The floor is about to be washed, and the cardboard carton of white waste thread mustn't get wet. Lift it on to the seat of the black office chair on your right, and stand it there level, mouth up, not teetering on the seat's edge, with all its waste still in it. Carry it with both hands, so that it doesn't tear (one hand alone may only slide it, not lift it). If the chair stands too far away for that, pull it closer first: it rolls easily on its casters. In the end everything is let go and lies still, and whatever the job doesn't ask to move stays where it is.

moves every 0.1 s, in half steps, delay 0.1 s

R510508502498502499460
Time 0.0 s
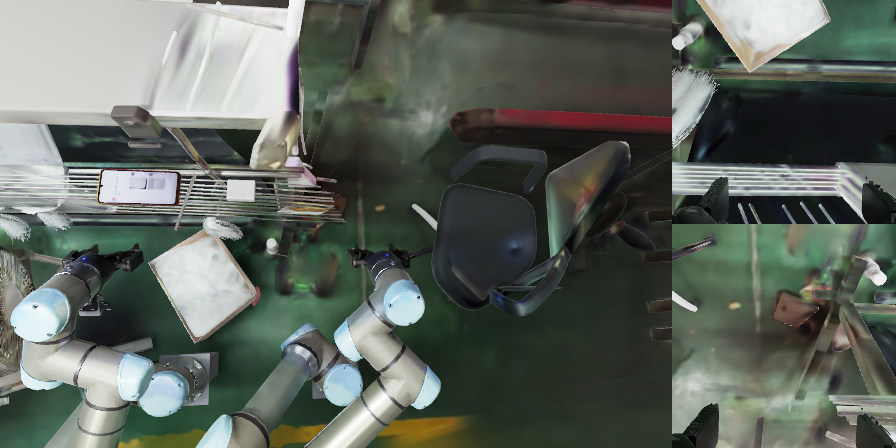C577 R557754286499588548400499500087 L401748282499586551400500499087

R518514504498504499460
R544536510496512500460
R562550514493518501460
R590574520488524501460
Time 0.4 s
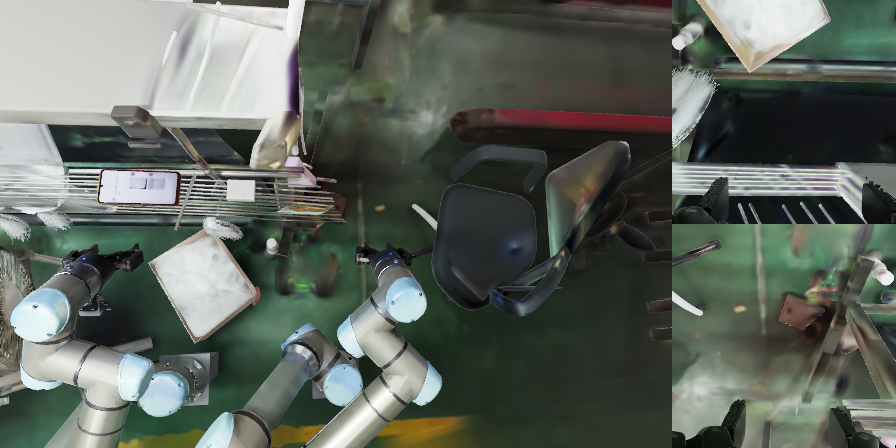C577 R562758287502588547400500504051 L401748282499586551400500499087

R603584525486528502460
R616596526485532504470
R618598527485532504484
R620602526485532504495
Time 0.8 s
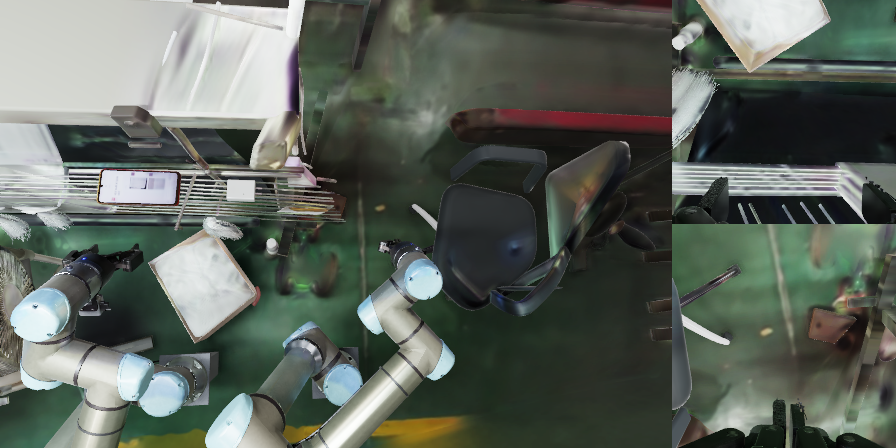C577 R581773291508592538402499522003 L401748282499586551400500499087

R620600528485532504500
R619600525486532507500
R618600527486532507500
R620598526486532507500
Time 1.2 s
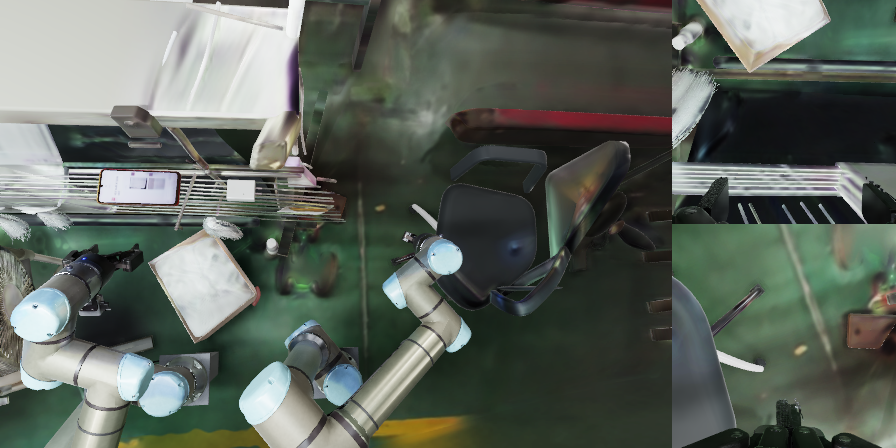C577 R602791296511596527409499541001 L401748282499586551400500499087

R620598528486532507500
R618598527488532507500
R617600529488532507500
R613604527489532508500
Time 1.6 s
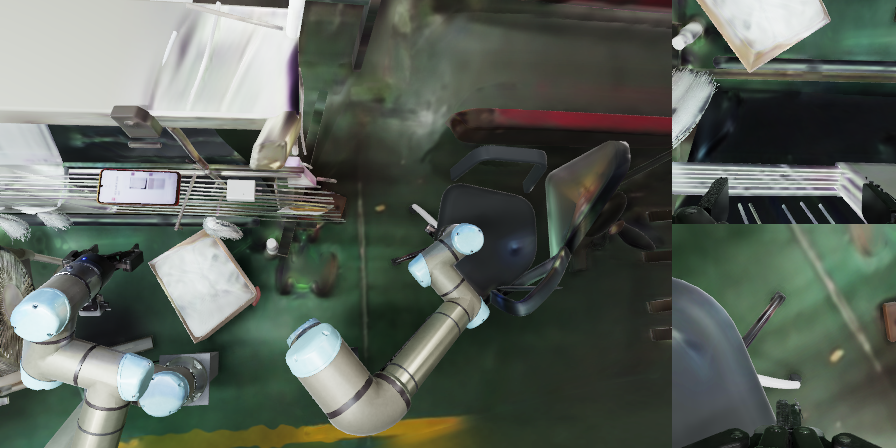C577 R624810301511598517419500559001 L401748282499586551400500499087

R611608526489530510500
R600612523490528511500
R590610520491526509500
R568600515492522507500
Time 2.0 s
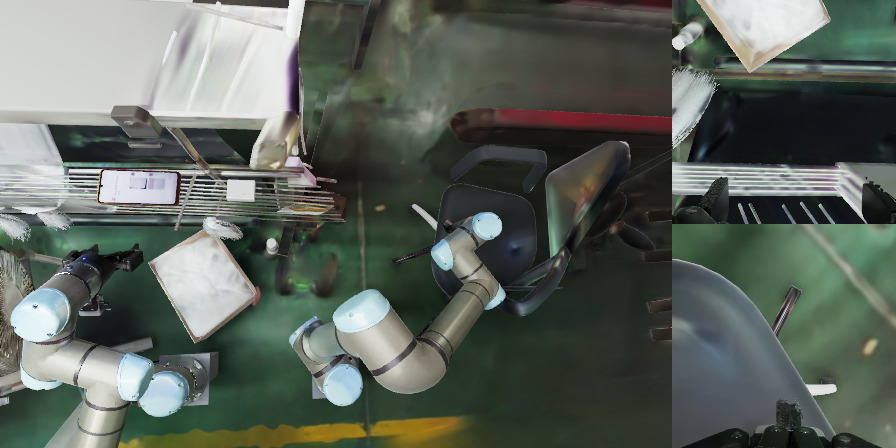C577 R643829306508599508432499573001 L401748282499586551400500499087

R554590512493516506500
R533570509496510505500
R523558507498508504500
R512538503
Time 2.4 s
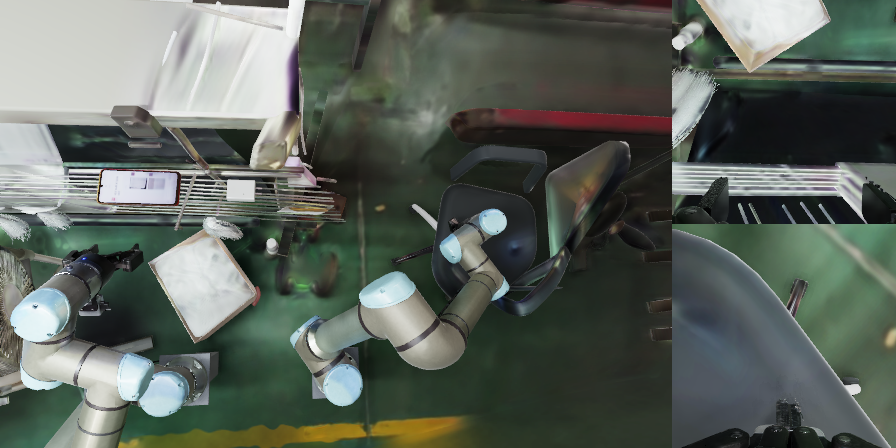C577 R652845308505600504439500579001 L401748282499586551400500499087

R508530502
R504514502
R502508501
hold
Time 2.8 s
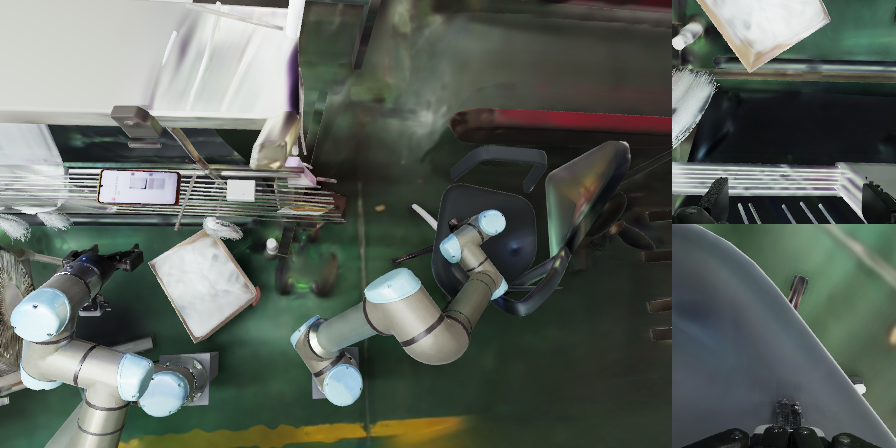C577 R654849308504600504440500580001 L401748282499586551400500499087

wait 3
R506500501
R510502502
R514502504
R512504503
R510504502
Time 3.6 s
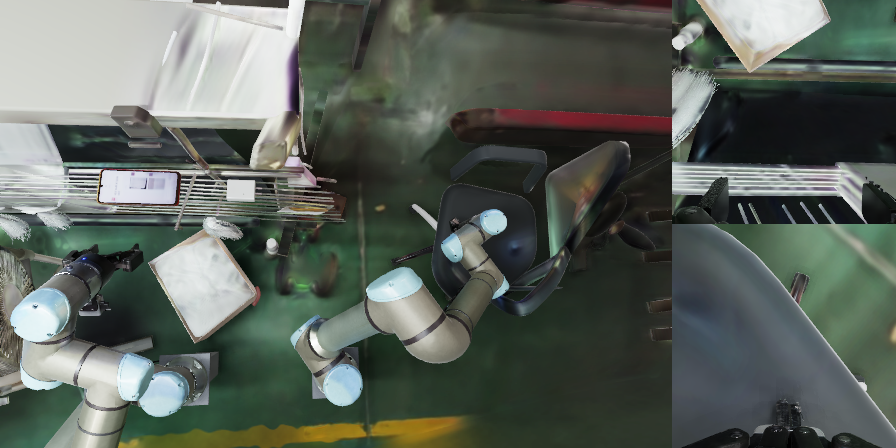C577 R655849309504600504440500580001 L401748282499586551400500499087

R508504502
R504504500
hold
hold
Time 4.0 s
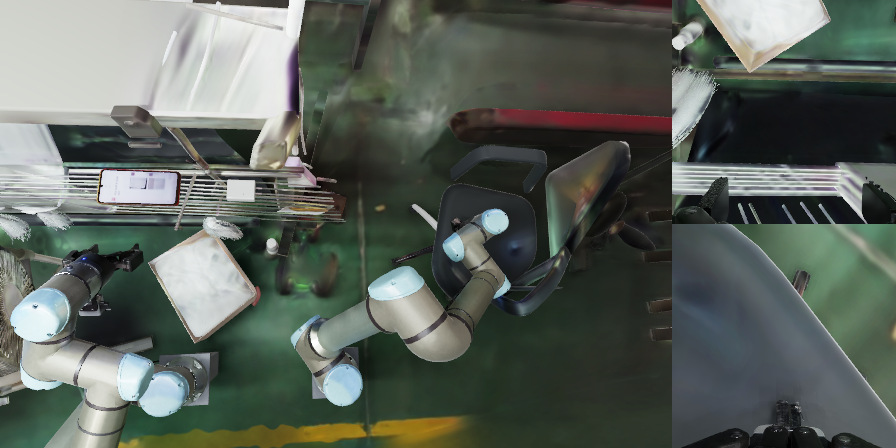C577 R656850309504600504440500580001 L401748282499586551400500499087

R500504500
R500504500
R500504500
R496504498
R493504497
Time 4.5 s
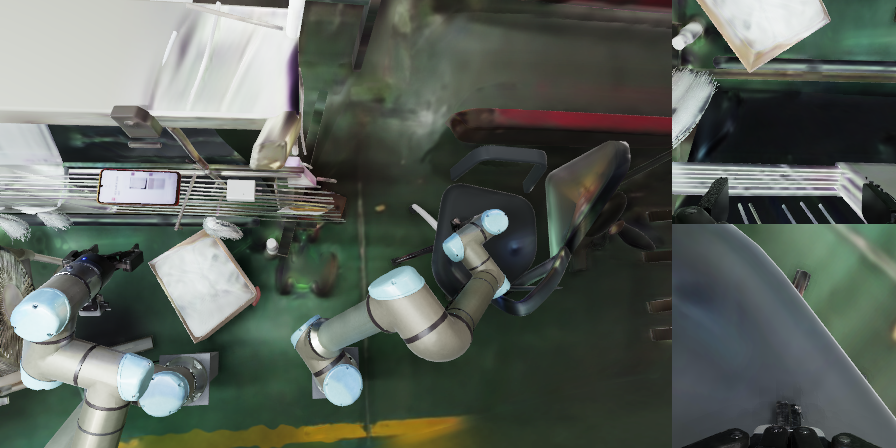C577 R656851309504600504440500580001 L401748282499586551400500499087

R481504493
R473502492
R474502494
R474502494
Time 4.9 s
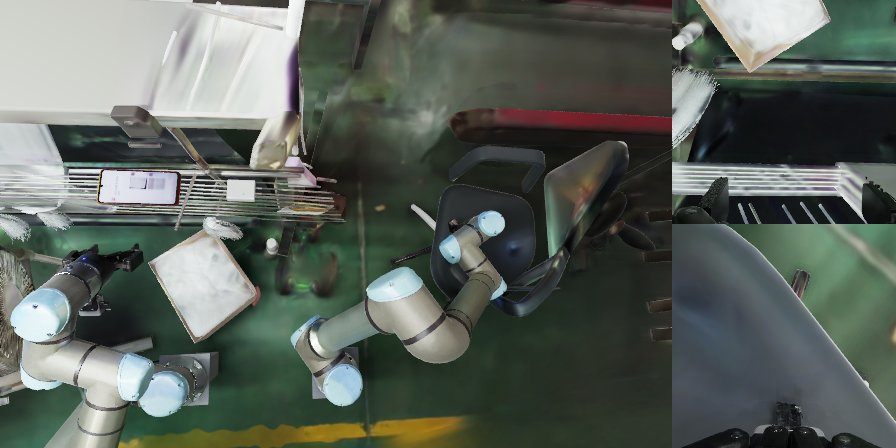C577 R654851308504600504440500580001 L401748282499586551400500499087

R472502493
R465502490
R470502493
R471502491
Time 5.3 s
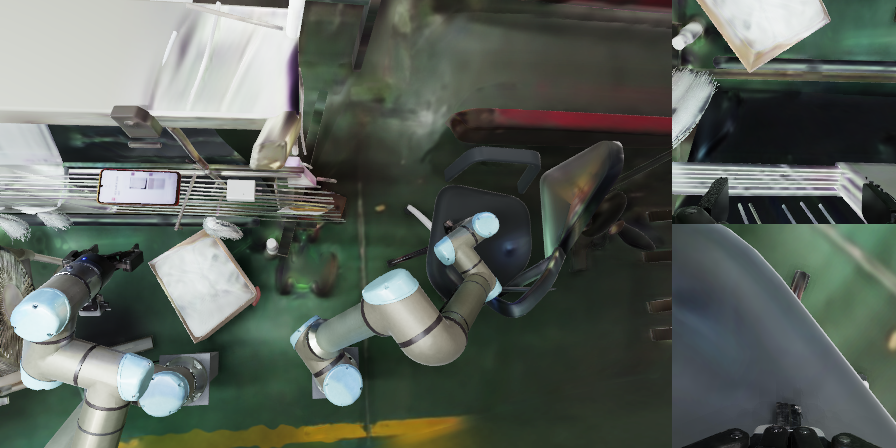C577 R649851307504600504440500580001 L401748282499586551400500499087

R469502492
R465502490
R465502490
R469502490
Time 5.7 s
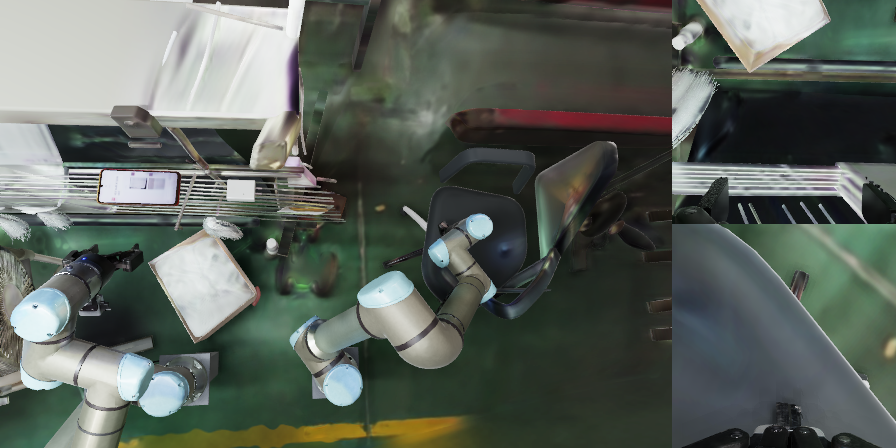C577 R644851306504600504440500580001 L401748282499586551400500499087

R467502491
R467502491
R463502489
R463502489
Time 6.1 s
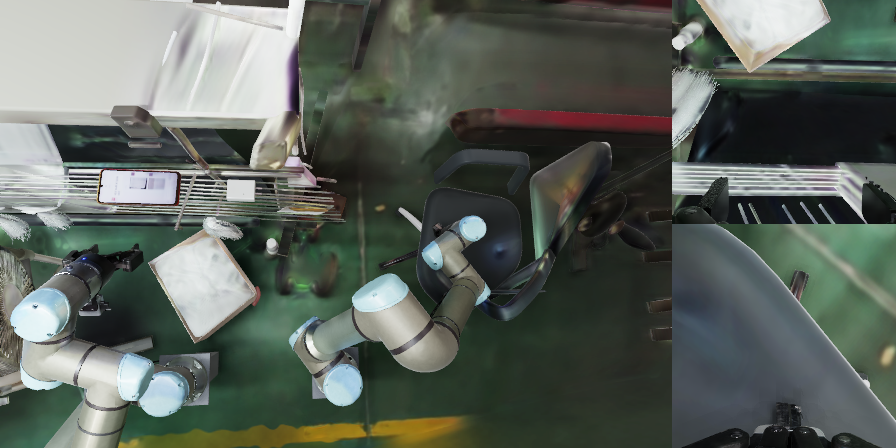C577 R639851304504600504440500580001 L401748282499586551400500499087

R463502489
R463502489
R465502490
R465502490
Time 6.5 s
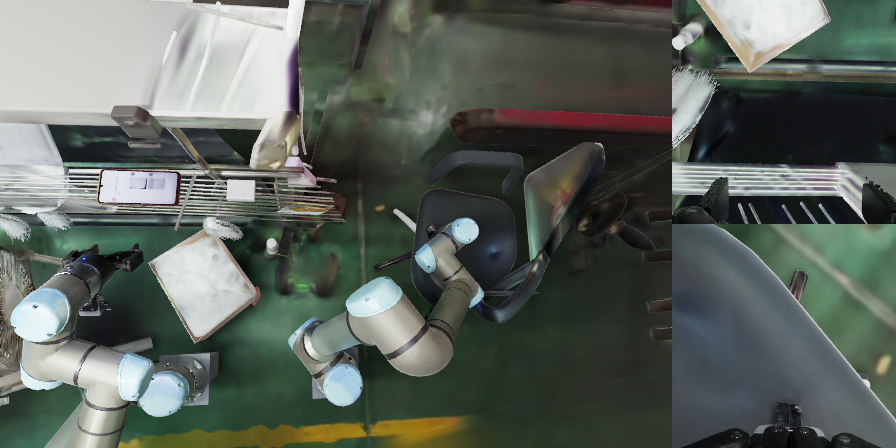C577 R633851302504600504440499580001 L401748282499586551400500499087

R465502490
R463502489
R465502490
R465502490
